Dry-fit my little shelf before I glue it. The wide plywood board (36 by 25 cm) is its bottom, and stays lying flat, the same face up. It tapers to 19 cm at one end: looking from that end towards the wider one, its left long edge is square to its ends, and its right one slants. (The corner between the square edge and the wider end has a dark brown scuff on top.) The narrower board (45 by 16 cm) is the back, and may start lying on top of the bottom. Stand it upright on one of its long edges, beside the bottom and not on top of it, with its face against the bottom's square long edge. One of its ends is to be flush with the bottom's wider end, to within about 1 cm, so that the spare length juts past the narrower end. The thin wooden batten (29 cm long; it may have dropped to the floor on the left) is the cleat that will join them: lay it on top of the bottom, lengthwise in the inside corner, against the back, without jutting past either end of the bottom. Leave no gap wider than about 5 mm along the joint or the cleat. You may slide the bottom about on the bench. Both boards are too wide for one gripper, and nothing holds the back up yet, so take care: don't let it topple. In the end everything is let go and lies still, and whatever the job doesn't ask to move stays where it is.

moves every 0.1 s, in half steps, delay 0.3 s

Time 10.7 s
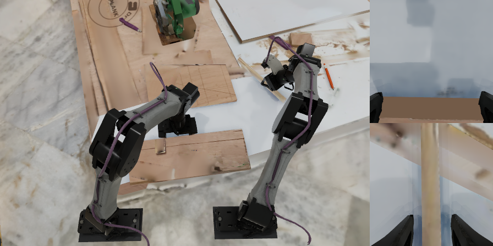C567 R586705389468587538578501562036 L492704325498599489599503513090

L512496477
L510496479498496498500
L508498485
L507498487
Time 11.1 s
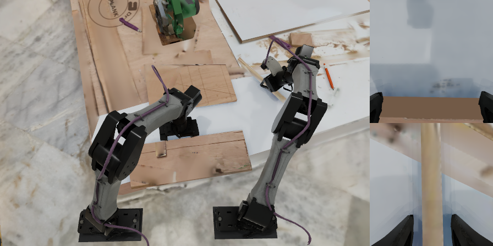C567 R586706389469587538578501562036 L493704323498599489599503515090

L505498488
L505498488
L505498488
L505498488
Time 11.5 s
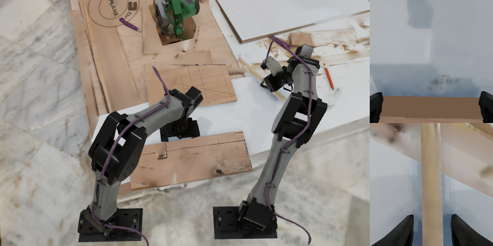C567 R586706389469587538578501562036 L494704322499599489599503516090

L505498490
L505498492
L504498496
L502498498
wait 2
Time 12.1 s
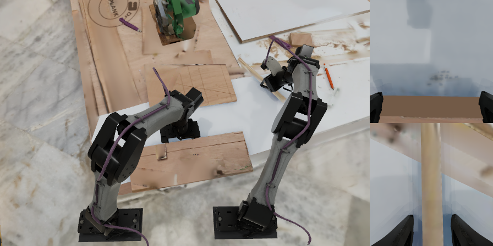C567 R586706389469587538578501562036 L494704321499599489599503517090

hold
R500500500500500500465
R500500500498500500465
R500500500500500500484
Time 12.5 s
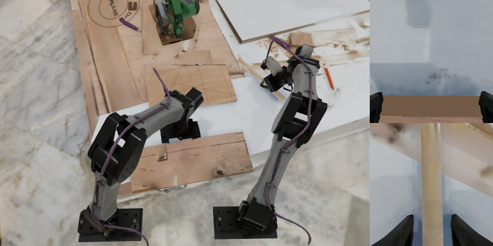C567 R586706389469587538578501562036 L495704321500599488599502517090

R500500500500500500484
R500500500500500500484
R500490500 L500492502
R500480500 L500482504
R498458500 L497462506
R496436500500498500490 L497444508502504500500
R482418500504492498490 L496430504510510501500
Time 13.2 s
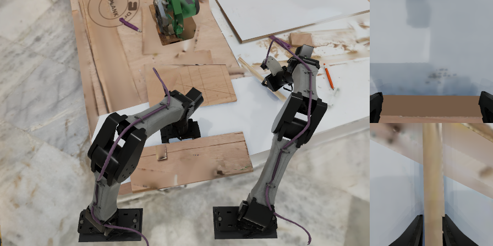C567 R586706389469587538578501562017 L495704321500599488599502517090

R468412499504486498490 L492424501516518502500
R445422486504476500490 L489428487524528504500
R429414483506468499490 L484440478529536509500
R420418480508460499490 L477452470533542511500
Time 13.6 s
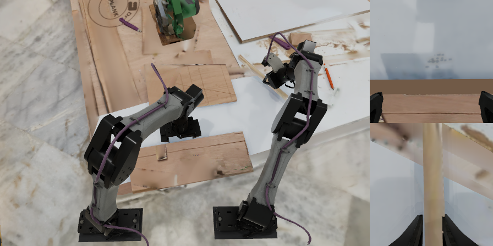C567 R585700388468588536578503563017 L495697320501599489599500515090

R412412477512458499490 L479458474537544512500
R410414477516454502490 L482456484541544510500
R408422477516454502490 L487454491543544510500
R437430488518464504490 L491468507535532508500
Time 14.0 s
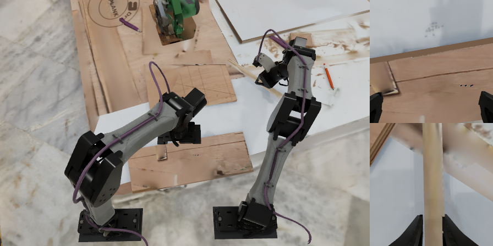C567 R574698385464589527569506572017 L494686312501600499600499498090

R435442485516464504490 L495476508535530508500
R429446483514462505490 L497480506537532510500
R443444484514470503490 L497486510531526509500
R429440485516464506490 L507484509536530506500
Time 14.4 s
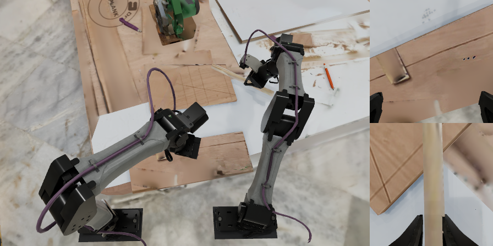C567 R561694381459589520553506584017 L493679305501599513597502477090

R422440480516460506490 L513490513538532504500
R441440486516468506490 L509496515534524505500
R431440483513466507490 L519494514536528504500
R426442480513464507490 L524494517540532502500
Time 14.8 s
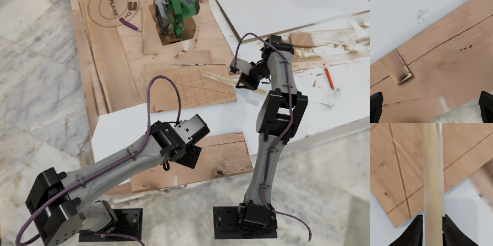C567 R552695378456589512540507592018 L493677301502597524592507462090

R441442484513470507490 L520496518534524503500
R431442483513466507490 L524492517538528502495
R426444478513462507490 L528490519540530500495
R443444484513470507490 L520492518536524502500
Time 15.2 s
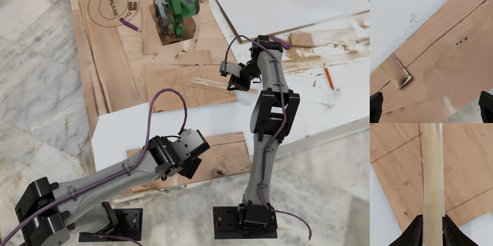C567 R542695375454589505524507597018 L494679297505594533585514448090

R433448485513468507490 L527488515538526500500
R427452485513468509490 L533488515542530498500
R419460482513466509490 L533492507546536501500
R410472477511466509490 L538490504546540499500
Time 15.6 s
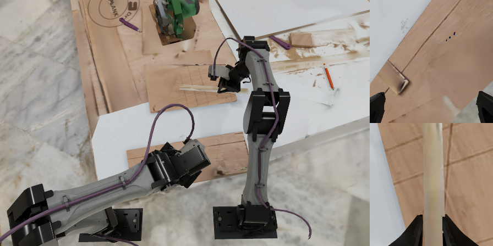C567 R532695372454589498509507599018 L496680294510590541575521437085

R418478478509470509490 L541484508549538497495
R430482481507474509490 L543482508549538495495
R453478491507482509490 L546480507549538495500
R470478497507488509490 L546478505549538495500
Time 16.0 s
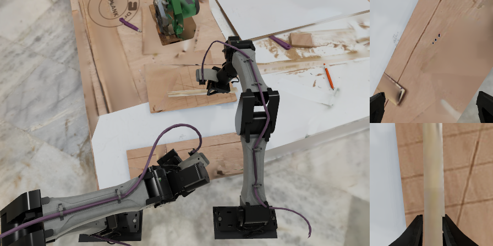C567 R520695369454588492493505600018 L498682290518584551560531426084

R484478500507492509490 L544480502549538493500
R490478503507496509490 L544484502549538493500
R492478503505496509490 L540496504549538491500
R492478503505496509490 L540502506547536491500
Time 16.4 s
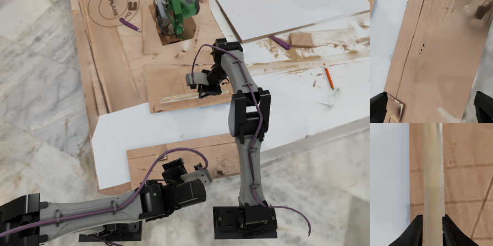C567 R513696366455588489484505599018 L501684286530576557541544420081

R492476503505496509490 L537492512537526488500
R492476503505496509490 L539484514534520485500
R494478503505498509490 L539482516530516483500
R496480504503498506490 L531492513527514487500
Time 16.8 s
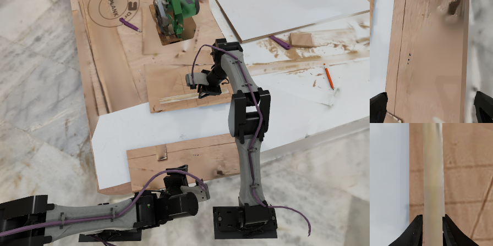C567 R513696366454588489484504599018 L503690282542568560520558421081

R498482504 L525496513523510488500
R500484502 L527490513521508488500
R502492500 L527488511519508488500
R502496496 L523490510517506488500
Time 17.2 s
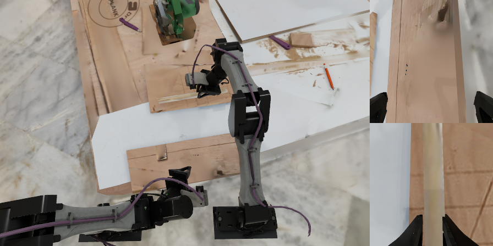C567 R512695366452587489482502598018 L504692282550562561512565425081

R502496498 L521494508517506488500
L519490510513504489500
L521484510511502489500
L521476512509500487500
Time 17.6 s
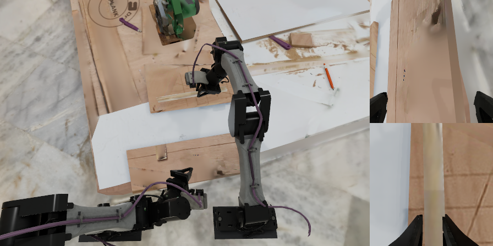C567 R511693367451587489482502598018 L505694281554558561508569428081

L519480512507498489500
L515484512505496490500
L513486511505496490500
L513486511505496490500
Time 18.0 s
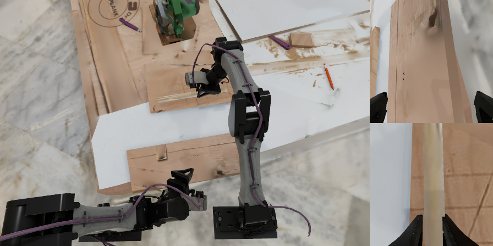C567 R511693366451587489482502598018 L506695281556556561506571430081

L511486509505496492500
L507488507505496494500
L503490506
L501494506
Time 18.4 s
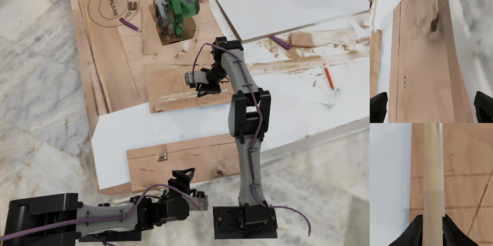C567 R511693366451587489482502598018 L507694281558554561507571430081

L500498504
hold
hold
hold
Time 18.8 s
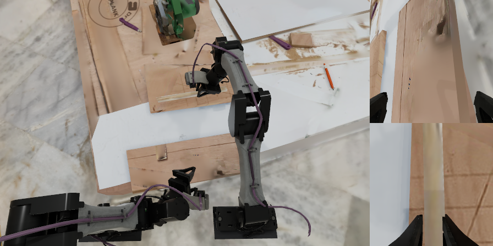C567 R511693366451587489482502598018 L508693282558552563510572432081

hold
R503504494 L502506500
R503508486 L502514500502500500500
R507518475 L502526502506500501500
R509526469502502500490 L500534502510500501500
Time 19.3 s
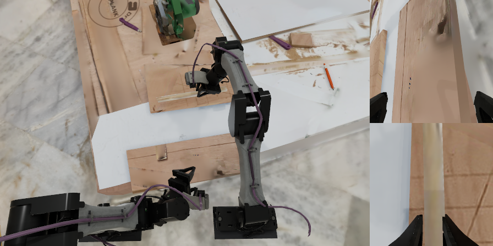C567 R511693366451587489482502598018 L508693282558552563510572432081

R508532477 L495538506512498499500
R505534486 L495534508512498497500
R504534502506502501490 L496520516511498493500
R503534506 L500506520511500491500
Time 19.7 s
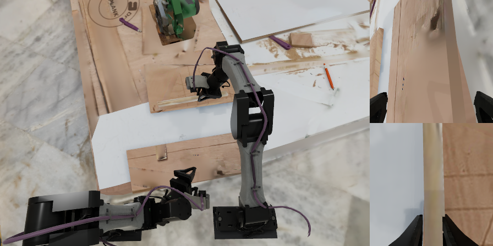C567 R512695361451586487482504598018 L508698283556552565508574434081

R503526506 L500496518509500491500
R504526504 L496496518507500493500
R504526498 L494498516
R504526498 L490504515
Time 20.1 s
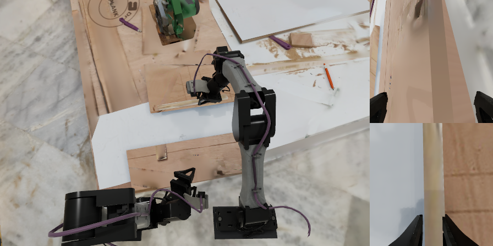C567 R512697360451587489482502598018 L508704285555549568507578437081

R504528496 L490506515
R504526496 L491506511
R505526494 L491508507498506502500
R505526494 L492510501498506504500
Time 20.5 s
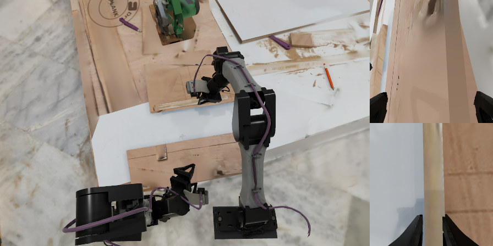C567 R512698360451587490482500598018 L508703288555545570511579440081

R505524494 L490512499498506504500
R505524494 L488514497497504506500
R505524494 L488514497495504506500
R505522494 L486514497495504506500
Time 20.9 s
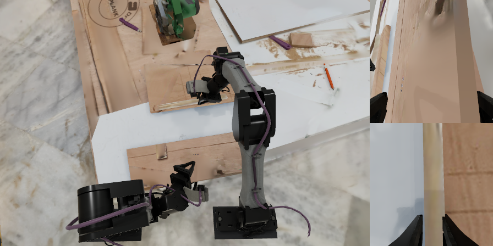C567 R512698361451587491482500598018 L508702290556544570512580441081

R502516496 L486514497495502506500
R500512498 L486514497497502506500
R500510498 L490512497
R500510498 L494508497
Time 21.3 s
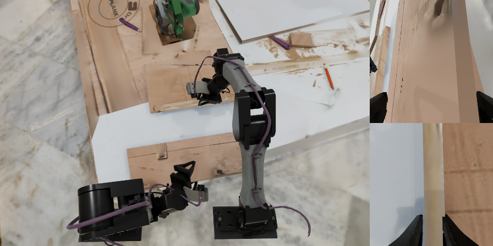C567 R513700360451587490482501598018 L508702290557544569511579440081

R500510496 L496506500
R500510496 L496506500
R500510496 L496506500
R500508498 L496506500
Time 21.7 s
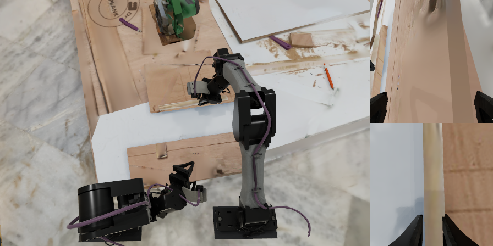C567 R513700360451587491482500598018 L507703290557545569510579440081

R500506498 L498504500
hold
hold
hold
L500498502
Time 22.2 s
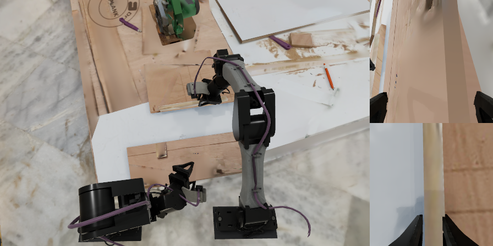C567 R513701360451587490482501598018 L507704290557546568509579439081

L500496504
R498500500500500500514 L499490506
R500500500500500500510 L501484508500502498500
R500490500500500500517 L503474508500504498493
R502480500500500500507 L507466507500504496493
R510452503500504502507 L510460503501504494489
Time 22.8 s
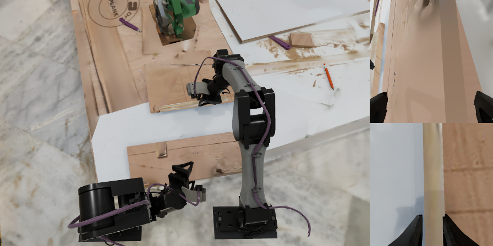C567 R513701360451587490482502598023 L506704290555547568508579439081

R515426508500506502500 L512460499501506494493
R527406511500516504509 L512462501501504494489
R535394510499522506508 L514454503503502490492
R538396504497524508505 L518450506505500486495
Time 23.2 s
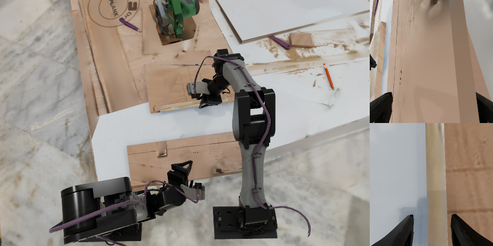C567 R513699360451586489483503598036 L505702291555549568506579438070

R541386508499530512509 L519444512508498485492
R545376515503534514508 L523442514508498483493
R537384510505532513500 L524438517508498481500
R545392513505538515506 L524430521510496479491
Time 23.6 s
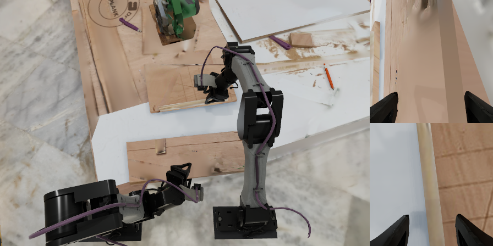C567 R520692362449586491494507600046 L504702290554553565501577436060

R551400513502542516506 L526424523510496479491
R558404520502548518508 L527416527510494477485
R566404523502552518505 L529408531513492475489
R566402525502552516508 L527414529512492479480
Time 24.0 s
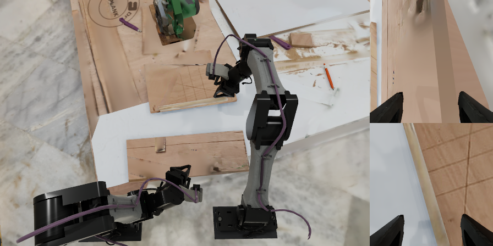C567 R528682365445583499512509599056 L503702289555556563498576435049

R564398527504552517506 L520430524510494485486
R561396528506552517508 L514442522507498491480
R562396526506552517505 L510446521505498492487
R563396529506554517508 L514444520505500490489
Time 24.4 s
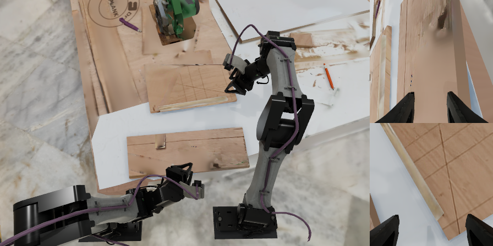C567 R541676368441580510537516592065 L505694292556550566504577437026

R565396531509554515506 L518442516503502488500
R565394531511554515508 L519450510503504490493
R563396531511550513506 L519456506503506490500
R544406527513536509500 L522460502503506488500
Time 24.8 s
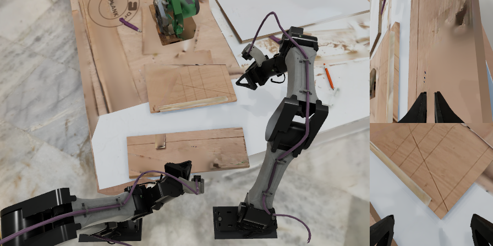C567 R553669371441577523560523577075 L503690295554550568506578438005

R536410524513532507505 L522462502503504488500
R530422519511528507505 L524460502503504486500
R530428519511526507500 L524458502503504486500
R528428519514522505500 L526456503506504484500
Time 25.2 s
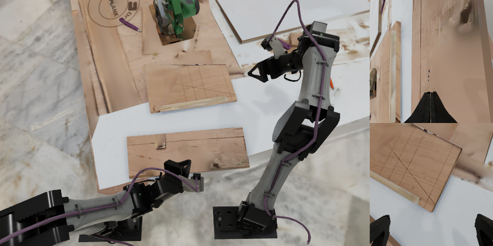C567 R564662374444575536576528559083 L503689296553551567504578438000

R521438514514516503500 L522462504505502486500
R517448512512514503500 L514476501503502490500
R511454511510512503500 L510488501501502494500
R513450513512510501500 L506492499
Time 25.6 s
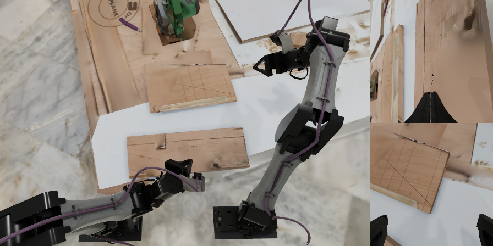C567 R568657376447573542582532548086 L505686296555549567506578438000

R517448514514510501500 L506492501
R519452514512512501500 L502494500
R515464510510510501500
R511466511510506501500
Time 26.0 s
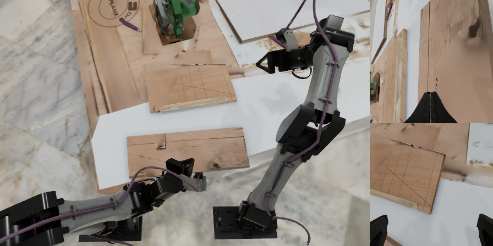C567 R570655376448573545584534543086 L506684296557547567507578438000

R509466511512504499500
R507466511512502497500
R505472509510502499500
R503474510510500497500
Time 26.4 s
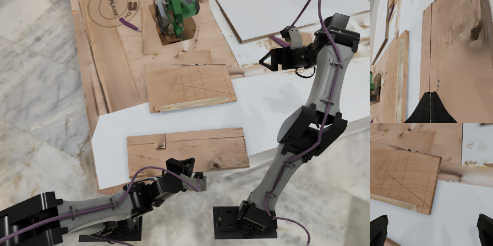C567 R572653377449572547585535539086 L506684296558547567508579439000

R503472510512500497500
R503474510510500497500
R501480508510500499500
R501480506508500499500
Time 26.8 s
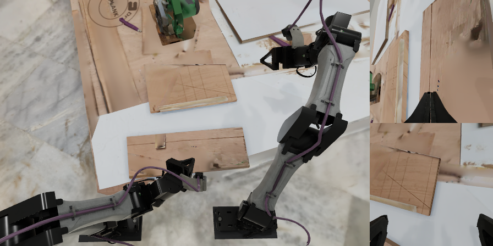C567 R573652377450572548586535538086 L506684296558547567508579439000

R500486504506500499500
R500488500
R500490500
R498490498
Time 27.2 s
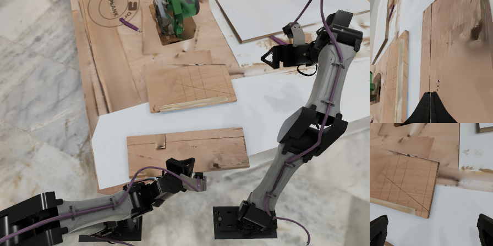C567 R573651378450571550586533539086 L506684296558547567508579439000

R498492498
R498492496
R498492496
R498494496
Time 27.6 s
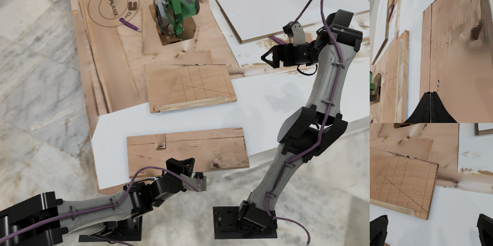C567 R573651379450571551586533539086 L506684296558547567508579439000

R498496496
hold
hold
hold
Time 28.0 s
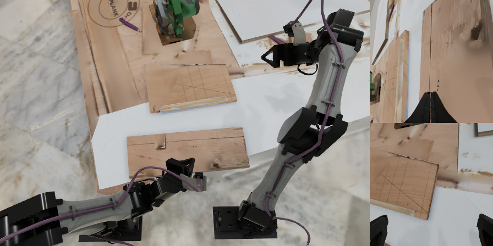C567 R573650378450570551586532539086 L506684296558547567508579439000

hold
R488508495496500498500 L500504496500498502514
R475512487492502495500 L501506492502498502508
R454520473485504490500 L499510486502494504520
R437522467482504482500 L500516482501492506512
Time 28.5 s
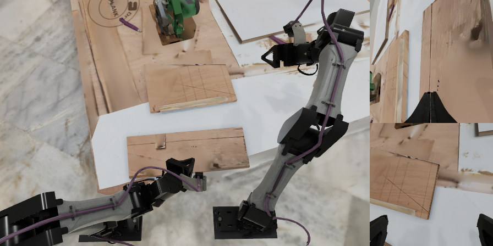C567 R573650378450570551586532539086 L506684296558547567508578438001

R437520471484504480500 L496518483501490506509
R441524472482506476500 L491522487501488510521
R449532471480510476500 L491522487501486510521
R449540467477512473500 L491524485501484510511
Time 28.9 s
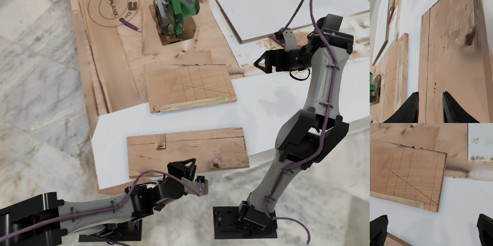C567 R565653372451575545587535536086 L508684293558546567508579439022

R462532476482510478500 L491522489501486508500
R462530476482510478500 L487522491501486510518
R461532472480512476500 L487522493503486510518
R450538463476512475500 L489524487503486510510
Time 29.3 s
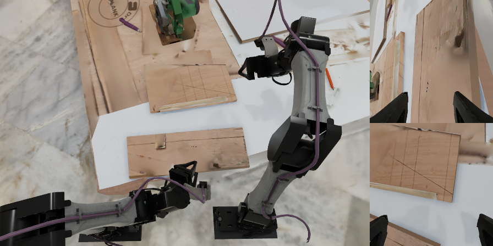C567 R553656366458583537589531533086 L508685290555547569508579439042

R457530471482510478500 L489524491503488510500
R459528470482510478500 L486524497503488508510
R461530468480512476500 L486526499503488508509
R452536459477512473500 L488530497505490509505
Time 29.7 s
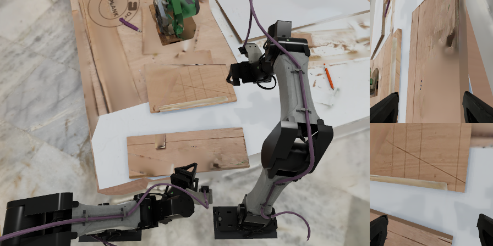C567 R544661361465589529592527528086 L509687287552548570509579439060

R459530464480510478500 L490524497505492507500
R458532460478510478500 L492522501506492505500
R462532458476512475500 L493522505506492501500
R453534453475514473500 L491530505508494503500
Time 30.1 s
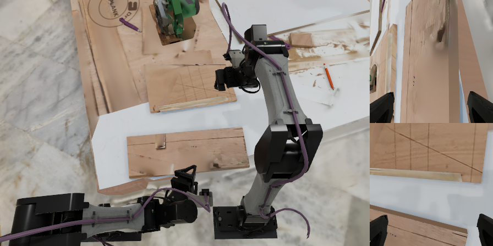C567 R534665356473594522594522524086 L508691285548550572508579440068

R462534460476510477500 L491526505508496503500
R460540458474510475500 L487526505508496501500
R462546460472512475500 L485528505508496503500
R454554457469512471500 L483534504510496505500
